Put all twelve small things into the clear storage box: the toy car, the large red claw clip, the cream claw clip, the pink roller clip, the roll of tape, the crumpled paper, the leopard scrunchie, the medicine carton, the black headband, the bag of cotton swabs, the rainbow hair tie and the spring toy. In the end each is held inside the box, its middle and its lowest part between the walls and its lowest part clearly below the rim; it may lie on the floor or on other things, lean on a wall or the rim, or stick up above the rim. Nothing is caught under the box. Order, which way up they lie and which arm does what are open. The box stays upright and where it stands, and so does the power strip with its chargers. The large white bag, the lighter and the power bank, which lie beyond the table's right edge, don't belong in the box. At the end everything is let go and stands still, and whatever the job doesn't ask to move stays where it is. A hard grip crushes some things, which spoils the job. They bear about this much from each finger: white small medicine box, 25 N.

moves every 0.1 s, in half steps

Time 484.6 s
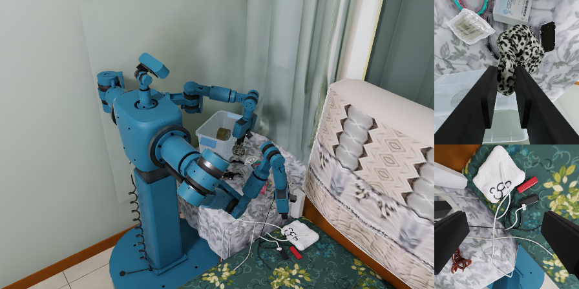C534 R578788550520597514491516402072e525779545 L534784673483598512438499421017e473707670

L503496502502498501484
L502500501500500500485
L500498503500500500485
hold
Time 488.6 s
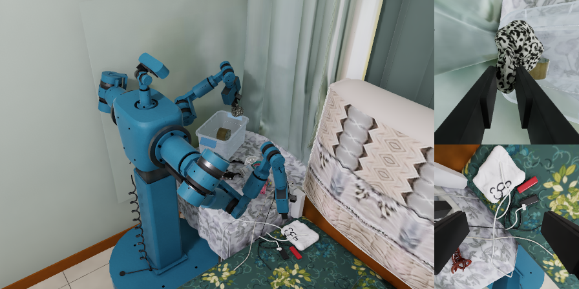C534 R578788550520597514491516402072e525779545 L528762739519591536456541420017e458739694

L498496503
hold
L502524501
L500550500
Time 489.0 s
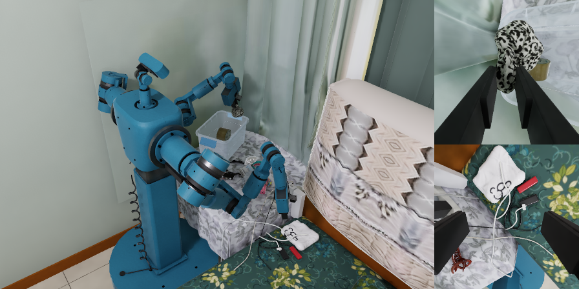C534 R578788550520597514491516402072e525779545 L529763739520591536457541420017e457740694

L497580500
L497600500
L496610499e462554504
L497612500e461548506
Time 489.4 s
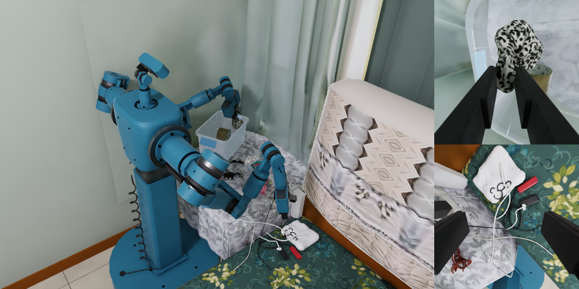C534 R578788550520597514491516402072e525779545 L529786739520591536457541420017e451751692

L495608504
L494606501
L496586499
L496566499
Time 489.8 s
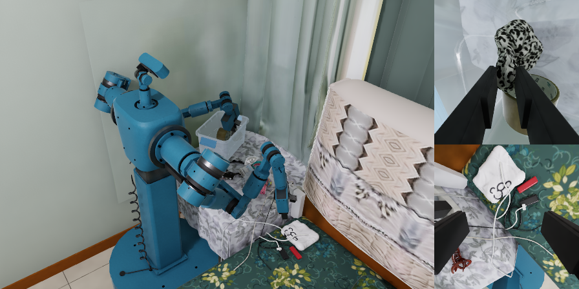C534 R578788550520597514491516402072e525779545 L529805739520591536457541420016e446759690

L497546500e485510506
L497536500e487506510
L498518503502502501517
L500504500502502501517
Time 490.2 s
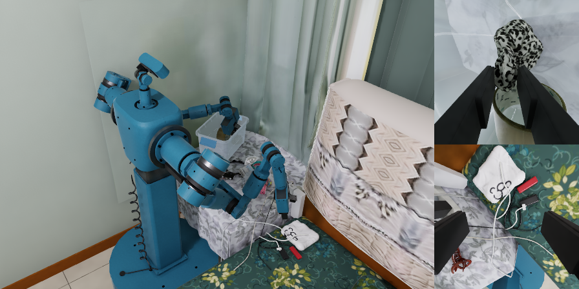C534 R578788550520597514491516402072e525779545 L528811740519591536456541420027e444760691

L500500500500500500511
hold
hold
hold
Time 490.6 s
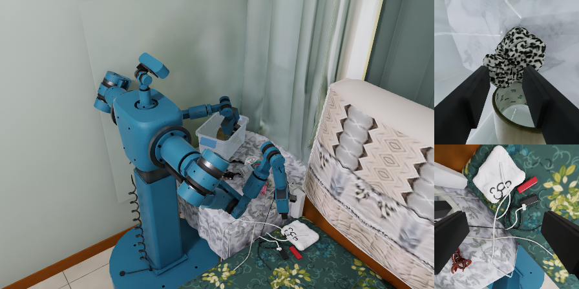C534 R578788550520597514491516402072e525779545 L528811740519591536456541420032e444760691

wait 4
L494478491
L490454483
L493420480
L495396479500498500500
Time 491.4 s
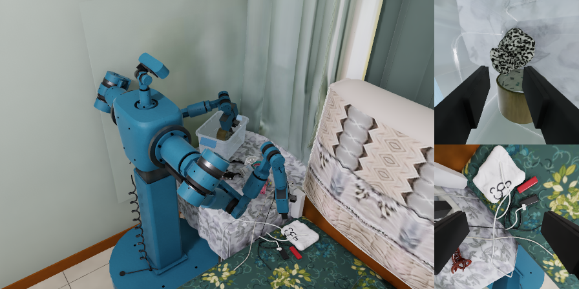C534 R578788550520597514491516402072e525779545 L526799736518592536456540420032e445758691

L507394453495486496500
L516402428490476493500e544454488
L523428402489470492509e544458471
L523452388488464493509
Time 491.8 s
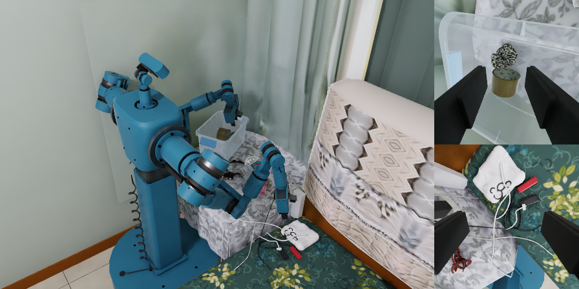C534 R578788550520597514491516402072e525779545 L528782723516593533473537411038e453751689

L526474375484462491509
L527486373484460491506
L525496372483460492508e527478450
L525498369483462492506e520470487
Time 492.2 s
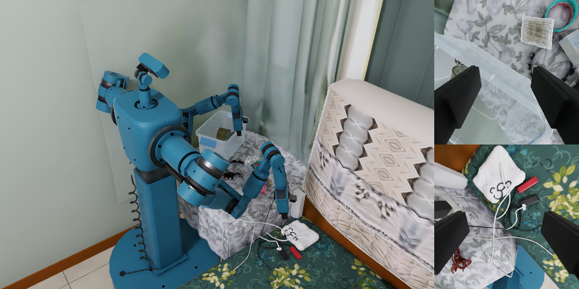C534 R578788550520597514491516402072e525779545 L534780691513596524509523403051e461746674

L522510379486460492508
L524520383486458492506
L524544391483456492507
L523562402484456491505
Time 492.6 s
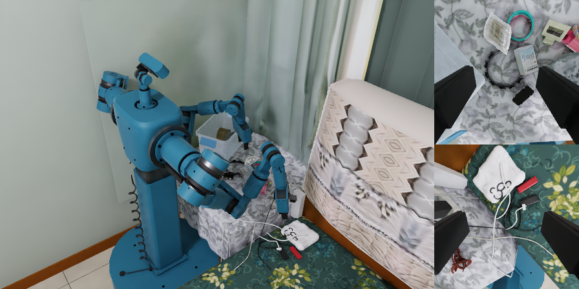C534 R578788550520597514491516402072e525779545 L540786667513598516543509410061e463741673

L516582432486462492500
L513594460489470494500
L507576480492480497500e491516498
L501554496496490499500
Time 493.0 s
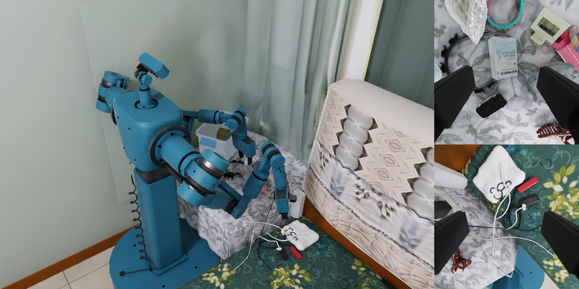C534 R578788550520597514491516402072e525779545 L542802658514598511559501419062e462744671

L499526504
L499508502
hold
hold
L500518503500496500500
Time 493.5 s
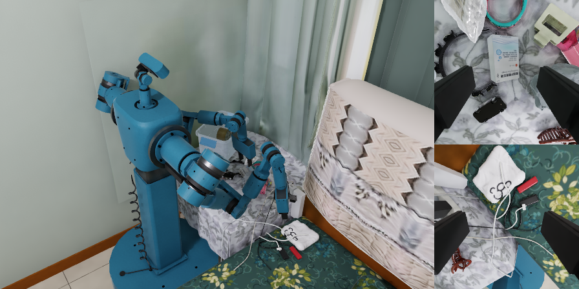C534 R578788550520597514491516402072e525779545 L542806659514598511561500421062e461745671

L502538507500492500500
L504558508500492500500
L506570509500492500500e499504494
L504560508e502496497
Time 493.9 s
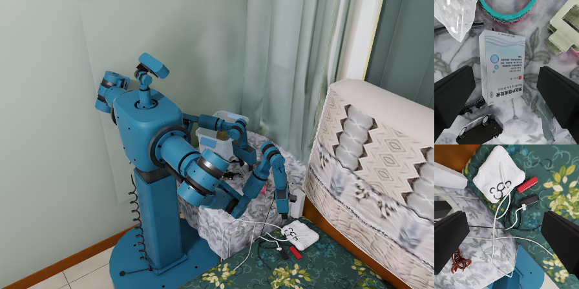C534 R578788550520597514491516402072e525779545 L544818660514598511565500424062e461747669

L504546511
L504536505
L502526501
L500514500500500500495
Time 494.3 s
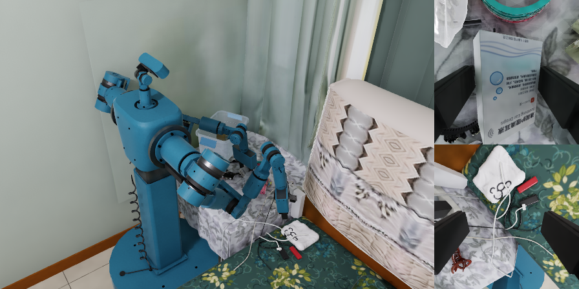C534 R578788550520597514491516402072e525779545 L544824662513598512566500425061e461747668

L500504500500502500495
L500500500500500500494e504492505
L500500500500500500494
L499500504502500501494
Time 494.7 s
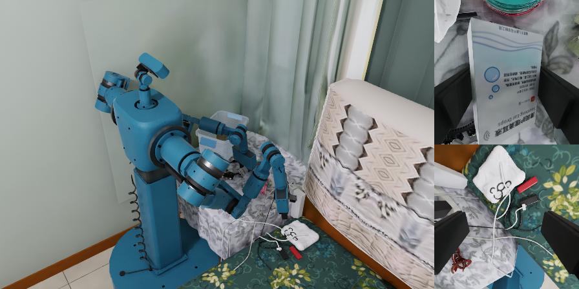C534 R578788550520597514491516402072e525779545 L544825661513598512565500424054e461746668

L499500502500500500494
L501500498500500500494
L500500500500500500495
hold
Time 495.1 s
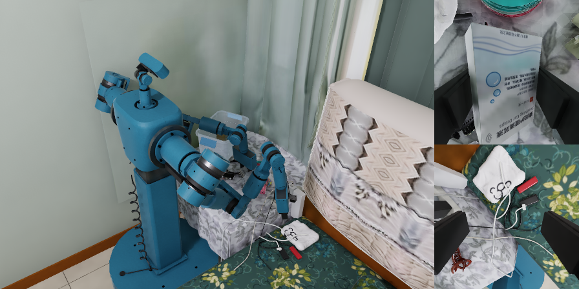C534 R578788550520597514491516402072e525779545 L544825661514598512565500424050e461746668

hold
hold
L500482500500500500507
L500464500
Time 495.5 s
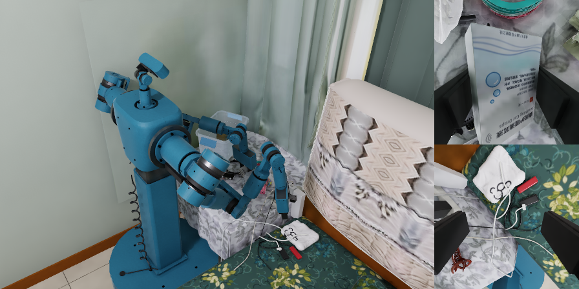C534 R578788550520597514491516402072e525779545 L544823661513598512565501424050e461745669

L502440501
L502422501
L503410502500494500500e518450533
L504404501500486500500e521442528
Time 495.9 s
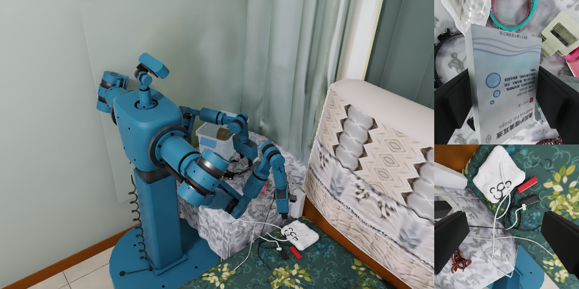C534 R578788550520597514491516402072e525779545 L544806661512599512568501427049e464739674

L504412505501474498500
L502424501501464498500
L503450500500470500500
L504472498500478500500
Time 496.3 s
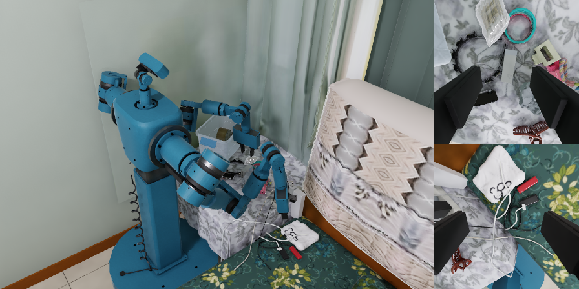C534 R578788550520597514491516402072e525779545 L544793662509598515583501444048e467730674

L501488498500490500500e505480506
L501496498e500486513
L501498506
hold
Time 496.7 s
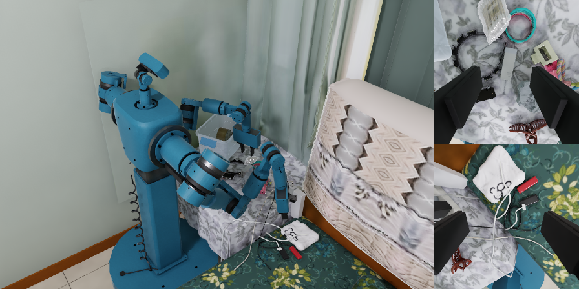C534 R578788550520597514491516402072e525779545 L544792661509598515584501446048e468728674

hold
L498518496500506500500
L498540493501514498500
L496564489500522500500
L497580488500526500500
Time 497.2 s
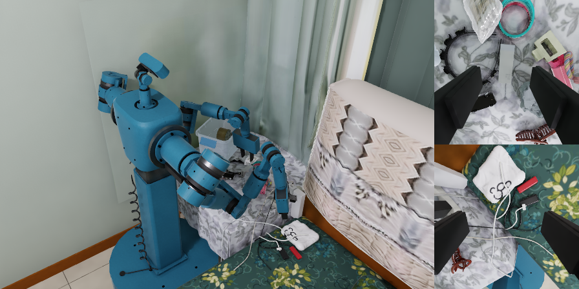C534 R578788550520597514491516402072e525779545 L544801660512598514576500436048e466733675

L498580496500516500500e489528502
L500578503500508500500e494518495
L503564510
L502554507
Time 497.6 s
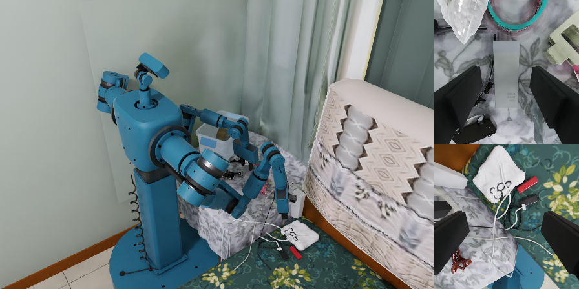C534 R578788550520597514491516402072e525779545 L545816661513598513573500431048e464738673

L504538505
L502528501
L500514500
L500504500e504492501
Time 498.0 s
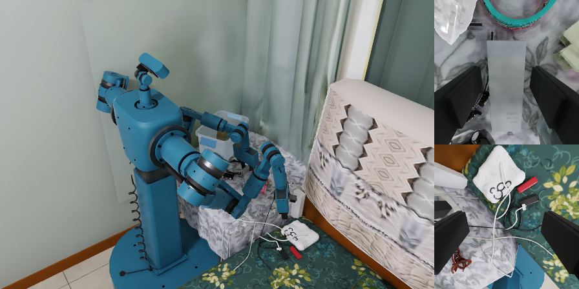C534 R578788550520597514491516402072e525779545 L545821661512598513572500431048e464739671

hold
hold
hold
L500478500
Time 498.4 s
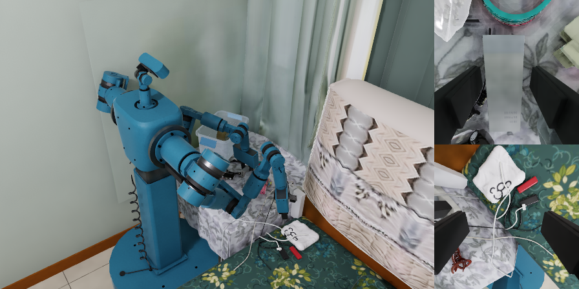C534 R578788550520597514491516402072e525779545 L545821660512598513572500431048e464738671

L500456500
L502426501
L500404503500504500500
L500408510500530500500
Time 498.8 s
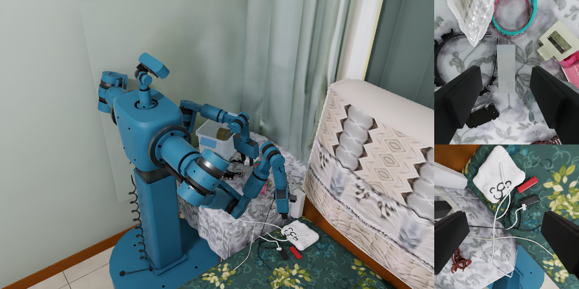C534 R578788550520597514491516402072e525779545 L545805661513598513568501427048e465732678

L497420518500554500500
L495442524500560500500
L495460524498560499500e486470562
L493470522498560499500e484474558
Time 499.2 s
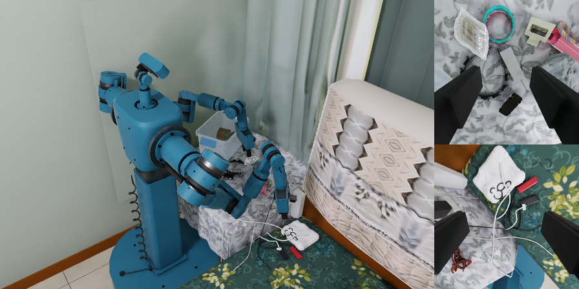C534 R578788550520597514491516402072e525779545 L544793664517598505528500404048e463726690

L493472527501562498500
L493478522500558500500
L493482520500554500500
L495488514500540500500
